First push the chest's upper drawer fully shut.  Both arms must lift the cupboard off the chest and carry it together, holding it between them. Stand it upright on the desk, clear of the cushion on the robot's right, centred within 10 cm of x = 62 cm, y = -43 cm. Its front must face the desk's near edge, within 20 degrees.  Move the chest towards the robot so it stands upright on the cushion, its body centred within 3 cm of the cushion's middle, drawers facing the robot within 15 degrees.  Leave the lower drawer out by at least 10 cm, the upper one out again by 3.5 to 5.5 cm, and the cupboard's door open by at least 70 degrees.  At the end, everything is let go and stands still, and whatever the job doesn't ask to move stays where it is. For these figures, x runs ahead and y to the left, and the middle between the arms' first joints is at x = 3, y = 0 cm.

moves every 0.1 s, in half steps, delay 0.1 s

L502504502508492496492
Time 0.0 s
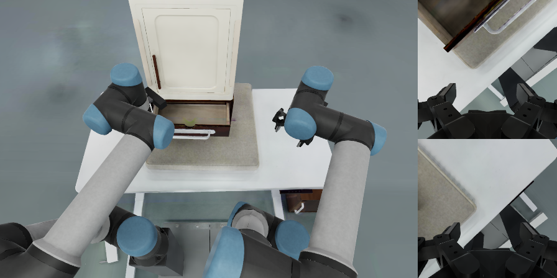C559 R572690367501600500572499431085 L445693368501600498574498433085

L504510502516484495492
L506518504529474490479
L508524504533468488486
L508528504537464486473
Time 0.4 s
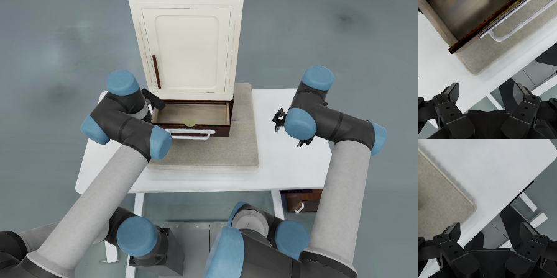C559 R572690367501600500572499431085 L446694369505599511581503441071

L508530502537464488485
L508530502537464488473
L508530502537464486485
L506530502537464486473
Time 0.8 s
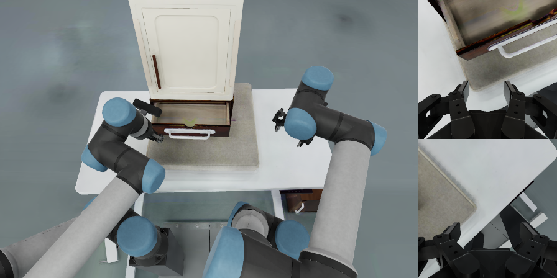C559 R572690367501600500572499431085 L448698371508592539594506466038

L506532502537464486485
L506532504537464488472
L506532506537464488485
L505544520533470490478
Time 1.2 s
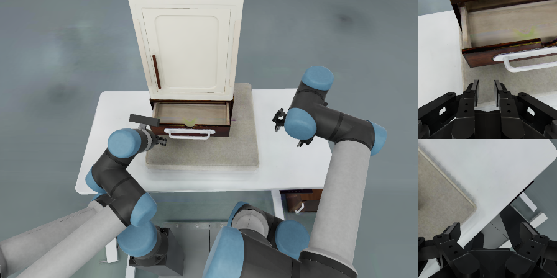C559 R572690367501600500572499431085 L449701371505581559599504487016

L504556534527474492491
L500560540514486497492
L500552536504494500500
L497536522
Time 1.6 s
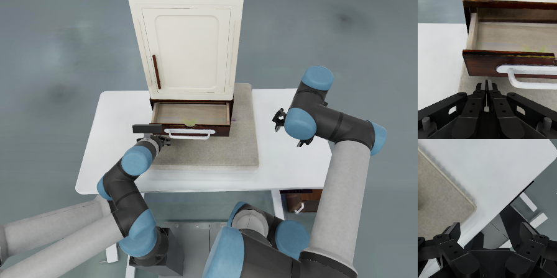C559 R572690367501600500572499431085 L451708377500570571600499501001

L496524508
L494514498
L494512496
L496512496
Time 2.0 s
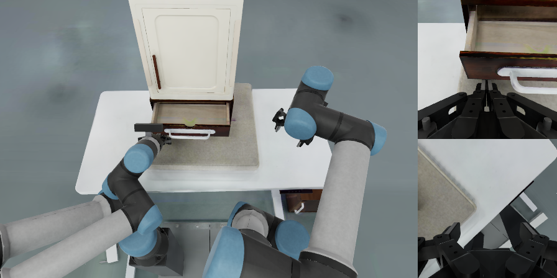C559 R572690367501600500572499431085 L450711380500570571600499501001

L496512496
L496512498
L496512498
L496512498
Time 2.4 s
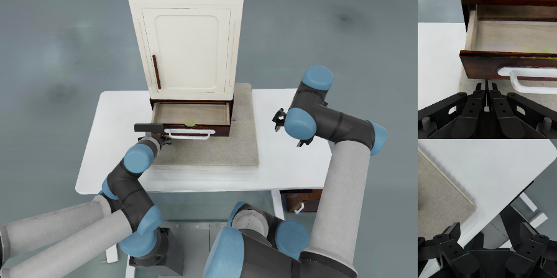C559 R572690367501600500572499431085 L450711380500570571600499501001

L496512496
L496512496
L496512498
L496512498
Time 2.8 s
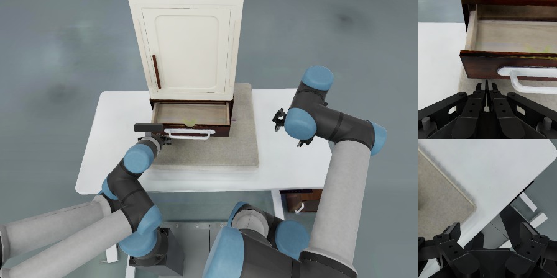C559 R572690367501600500572499431085 L450711380500571571600499501001

L496512498
L496512496
L496512498
L496512498
L496514508
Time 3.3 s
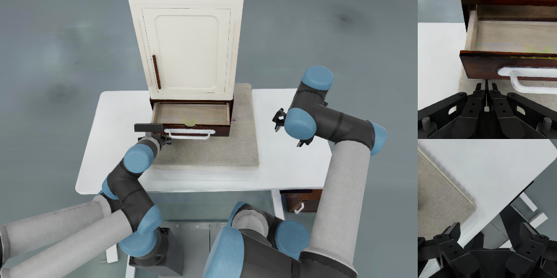C559 R572690367501600500572499431085 L450711380500570571600499501001

L495514518
L494518528
L496516528
L498510538
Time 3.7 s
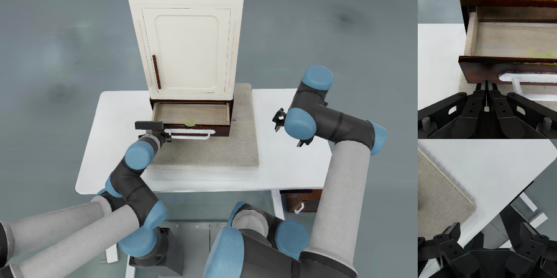C559 R572690367501600500572499431085 L450712383500571571600499501001

L499504546
L498502558
L498500562
L498500566
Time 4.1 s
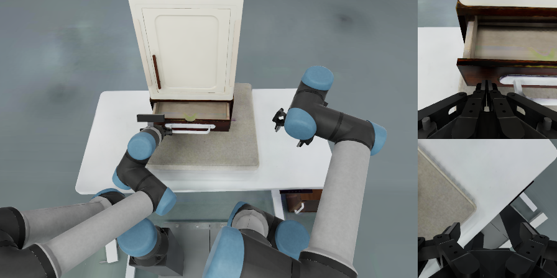C559 R572690367501600500572499431085 L450712392499571571600500501001

L500498566
L500500566
L500498566
L499500552
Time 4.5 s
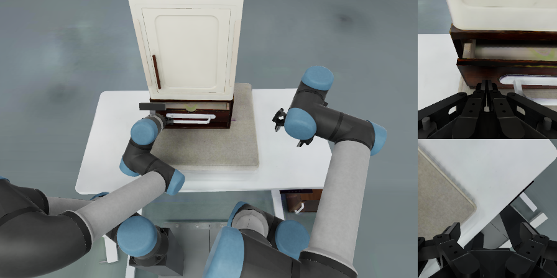C559 R572690367501600500572499431085 L450712404499571571600500501001

L498500536
L499502520
L499502516
L499502514
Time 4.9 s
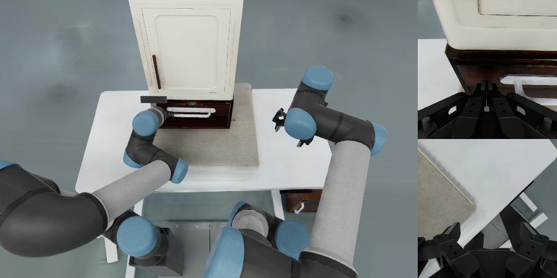C559 R572690367501600500572499431085 L450711411499571571600500501001

L499500516
L499502510
L500502504
hold
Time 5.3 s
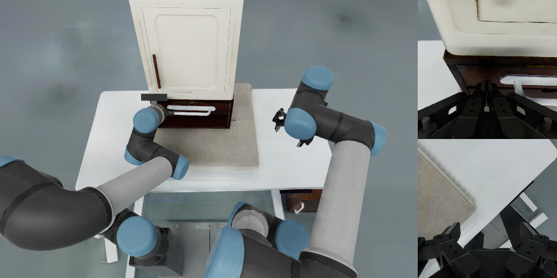C559 R572690367501600500572499431085 L450711413499571571600500501001

hold
R491486513506504506493 L487492481
R482470529511508515493 L476480464
R467444554520516527481 L459456447499494490499
R458430570524522534487 L452444441497488480499
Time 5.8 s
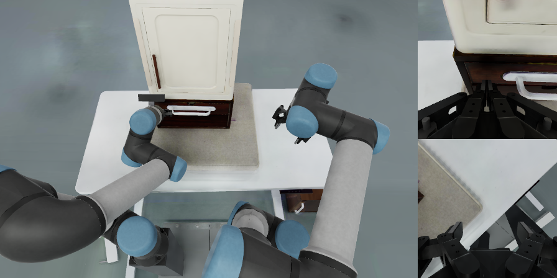C559 R570687370496600505570507429078 L448708410500571571600499501001

R451418581528526540475 L452438461496478464499
R451414583530526540486 L463438486495474454499
R451412585531526542474 L468438506495470448499
R451410585531526542486 L470436504495470448499
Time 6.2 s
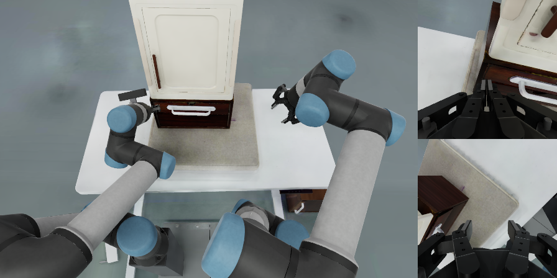C559 R561673384474593524553535423051 L440697404507572570596477515001

R451410587529526542474 L470436504495468448499
R451408585529526542486 L470436504493470445499
R450408591529524542474 L468436506495470446499
R450404593531522542487 L468436506495470448499
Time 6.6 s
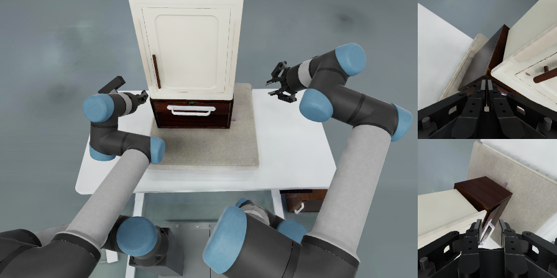C559 R552656400457577547528561425024 L435685405518570570578447533001

R450406599530514538480 L470438506493468447499
R452408599528508536491 L470438506493470447499
R454412603524498530490 L469436508493470445499
R457412606522490525500 L469434510495470448499
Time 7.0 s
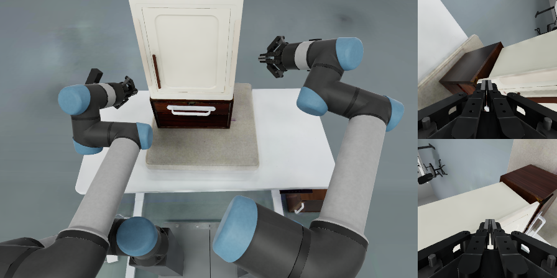C559 R544639418446555563505577437003 L430673407527564572549427547001

R462416602519484519500 L474420524493474445499
R466422598517480515500 L478410535493480443499
R471440576513484511500 L488392559495494446499
R478454561511488509500 L495386574499502452499
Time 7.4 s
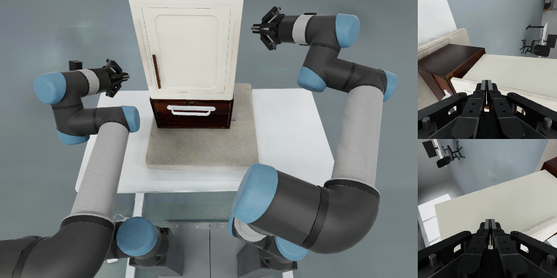C559 R536623438433539563501585448002 L425655413539554575510417555001

R488478529506494504499 L508384591502516464499
R495490514 L514390595504524472499
R498498500 L520398595505530478499
R498496500 L520402591505528480499
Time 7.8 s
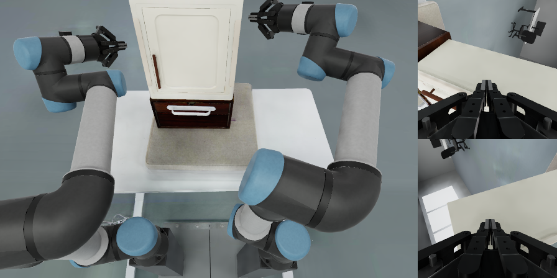C559 R535621442430536562500586450002 L427636427556544570500415553001

L516424571505522486499
L511442555503516490499
L504476528500508494499
L501492512
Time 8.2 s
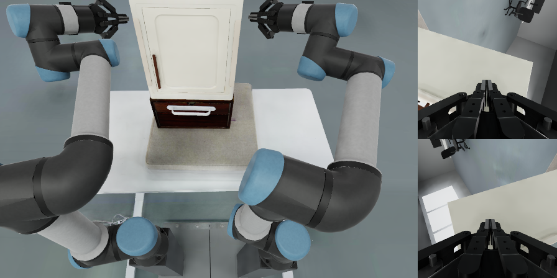C559 R535621442430536562500587450002 L430621441569536563500413550001

L498506500
L498506500
L498506500
L498506500
L498506500
L498504500
L500504500
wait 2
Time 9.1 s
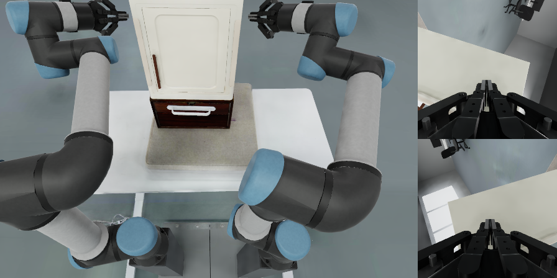C559 R535620442430536562500587450002 L430622440569536563499414550001

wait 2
R484500499 L516502503
R468500500 L530502504
R454500499 L544502505
R454502499 L546500501502502500499
R466504500 L534498500
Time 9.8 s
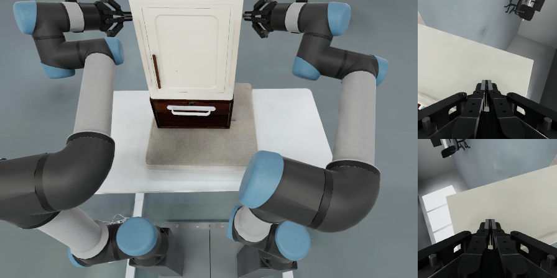C559 R529620441430536562501587450002 L435622441569536563499414551001

R480506501 L522496497
R490506499 L510496497
R492504500 L510496497
R494504500 L508496496
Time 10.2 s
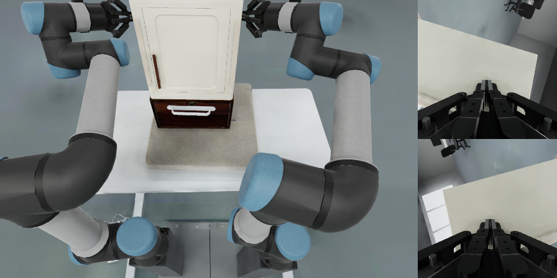C559 R525620441430536562500587450002 L439622442570536562500413550001

R494504498 L510494497
R496504498 L508494496
R496504498 L508496496
R496504498 L508496496
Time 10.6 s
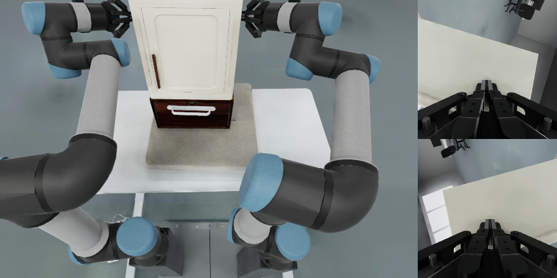C559 R525620441431536562500587450002 L439623442569536563499414550001

R496504498 L508494496
R496504498 L508494496
R496504498 L508496496
R496504498 L508496496
R496504498 L508494496
R496504498 L508494496
R496504498 L508496496
R496504498 L508494496
R496504498 L508494496
R496504498 L508494496
R494502498 L510494497
R492500496 L512492495
R490490495 L512482495
R490480493 L512472493
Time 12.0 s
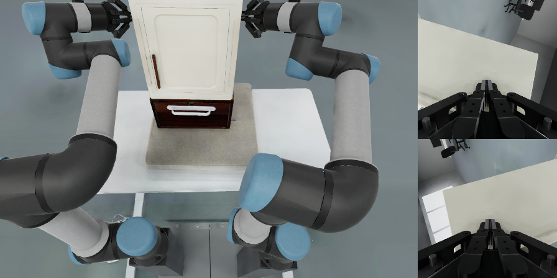C559 R525620442431536562500587450002 L439623442569536563499414550001

R490474493 L512466493
R490474493 L512462493
R490472493 L512462495
R490472493 L512460495
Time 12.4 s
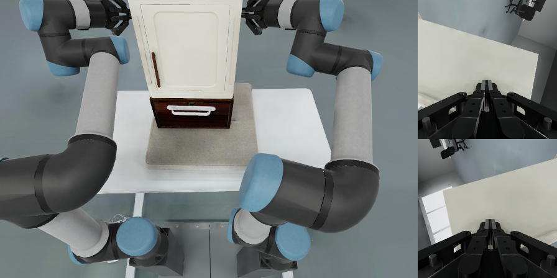C559 R525617441431537562500586449002 L439620442569537563499414551001

R490472493 L512460495
R490472493 L512460495
R490480495 L512468495
R490488495 L512476495
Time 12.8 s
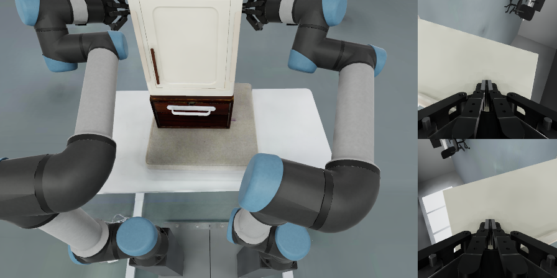C559 R525613441431537562500586449002 L439616441569537563499414551001

R490494495 L512482495
R490492493 L512482495
R490492493 L512482495
R490492493 L512482495
R490492493 L512482495
R490492493 L512482495
R490492493 L512482495
R490492493 L512482495
R490492493 L512482495
R490492493 L512482495
R490492493 L512482495
R509492491502500502499 L531482492
R527492490 L551482491
R547492487 L569482490502504500499
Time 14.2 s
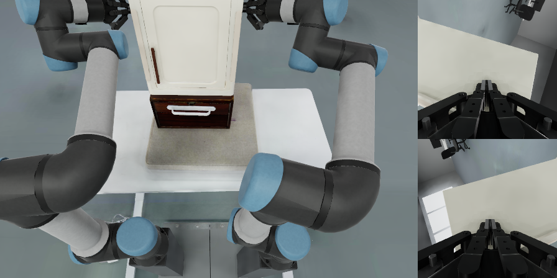C559 R526613441431537563499586449002 L440616441569537563499414551001

R551492485 L575484491
R555490481502500500499 L579484489502506500499
R555490481 L579486487502506500499
R555492481 L579486487504506500499
